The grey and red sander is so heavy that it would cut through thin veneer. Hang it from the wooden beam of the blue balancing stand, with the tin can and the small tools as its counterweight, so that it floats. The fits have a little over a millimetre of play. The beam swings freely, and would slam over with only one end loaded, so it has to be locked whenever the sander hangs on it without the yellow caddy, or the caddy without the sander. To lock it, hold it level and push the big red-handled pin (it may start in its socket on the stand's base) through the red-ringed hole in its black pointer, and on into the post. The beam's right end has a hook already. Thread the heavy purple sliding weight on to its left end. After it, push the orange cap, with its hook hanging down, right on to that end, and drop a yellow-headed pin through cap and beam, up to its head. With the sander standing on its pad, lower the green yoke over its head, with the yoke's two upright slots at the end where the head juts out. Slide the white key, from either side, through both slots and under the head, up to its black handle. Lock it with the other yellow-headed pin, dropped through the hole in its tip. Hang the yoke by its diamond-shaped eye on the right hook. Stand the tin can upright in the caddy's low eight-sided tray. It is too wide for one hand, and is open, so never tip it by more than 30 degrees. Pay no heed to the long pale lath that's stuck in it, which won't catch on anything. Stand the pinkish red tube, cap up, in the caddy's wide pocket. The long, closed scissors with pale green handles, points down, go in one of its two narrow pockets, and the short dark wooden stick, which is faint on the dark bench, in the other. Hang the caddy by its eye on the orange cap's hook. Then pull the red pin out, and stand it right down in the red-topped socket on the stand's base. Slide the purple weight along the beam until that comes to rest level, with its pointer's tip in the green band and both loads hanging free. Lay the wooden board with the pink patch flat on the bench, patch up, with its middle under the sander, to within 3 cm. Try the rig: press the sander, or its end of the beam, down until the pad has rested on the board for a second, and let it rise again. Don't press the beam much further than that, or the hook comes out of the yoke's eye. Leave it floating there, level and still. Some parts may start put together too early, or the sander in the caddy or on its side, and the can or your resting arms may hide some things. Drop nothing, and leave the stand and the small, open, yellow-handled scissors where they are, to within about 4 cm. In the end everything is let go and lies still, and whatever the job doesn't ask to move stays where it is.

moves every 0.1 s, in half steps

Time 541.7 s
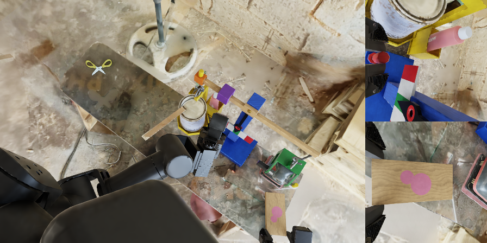C569 R587747238505586551599500489072e589618161 L530718325523577559593500464019e439654255

hold
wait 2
L501504502
L504508503
L504512503502502499490e487498528
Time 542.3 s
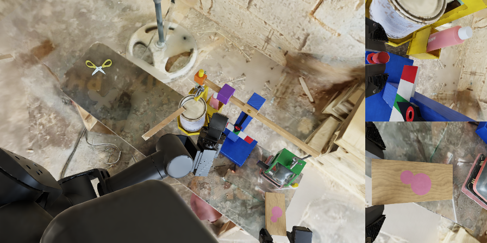C569 R587747238505586551599500489072e589618161 L530718326523577560593500464019e439654256

L503508501e481498535
L496510502
L500510500
L500510500
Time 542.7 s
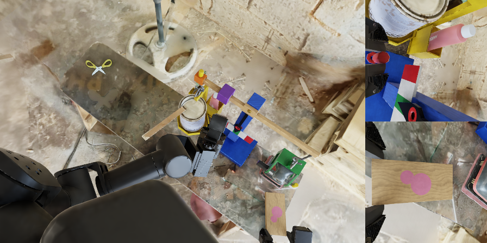C569 R587747238505586551599500489072e589618161 L530720326524577560593500463019e437654260

L500510500e488496532
L500510500e487494539
L499510503
L502508499
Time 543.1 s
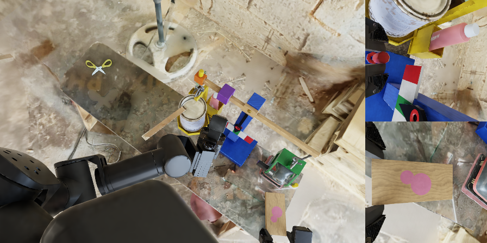C569 R587747238505586551599500489072e589618161 L530721326524576560593500463019e435653265

L499510498
L499512498e497496521
L500512500e495494527
L500510500
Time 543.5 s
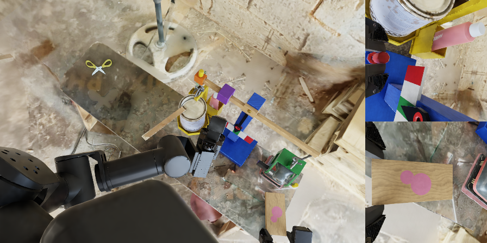C569 R587747238505586551599500489072e589618161 L530723326524576560593500463019e435652267

L500510500
L500512500
L500510500
L502510499e500496518
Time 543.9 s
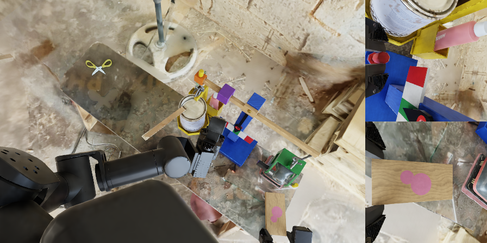C569 R587747238505586551599500489072e589618161 L530725326523577560593500463019e435652268

L502510499e499494522
L500512500
L500510500
L500510500
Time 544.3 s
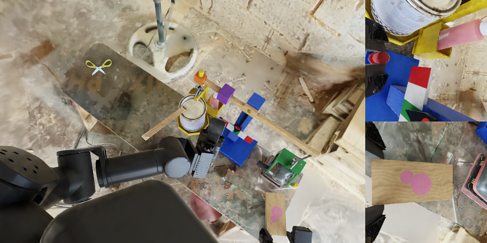C569 R587747238505586551599500489072e589618161 L530727326523577560593500463019e435651270

L502510499
L502512499
L502510499e503496516
L502510499e502494519
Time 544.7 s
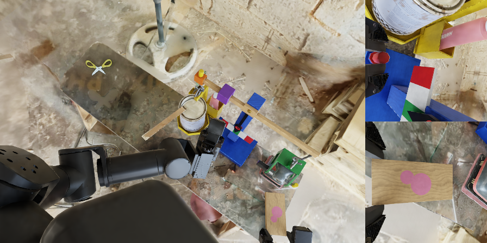C569 R587747238505586551599500489072e589618161 L530729326523577560593500464019e436651271

L500510500
L500512500
L500508500
hold
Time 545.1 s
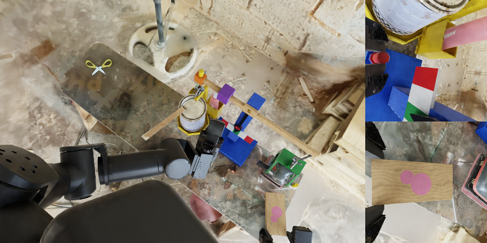C569 R587747238505586551599500489072e589618161 L530731326523577560593500463019e436651272

hold
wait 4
R500504518502504499490 L500500500500500500514
R498508534502510499490 L500500500500500500514
R498508552502514499490 L497486488500500500512
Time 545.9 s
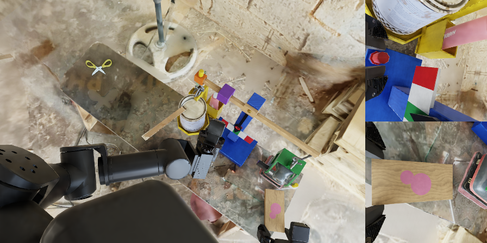C569 R587748242508585551599500485072e588621163 L530730326523576560593500463028e435651272

R501508559501516497490 L492472477500500500506
R503502563501516497490 L483458464
R501500559500514500490 L477452456e456496505
R503498540502510499490 L484466466e468494508
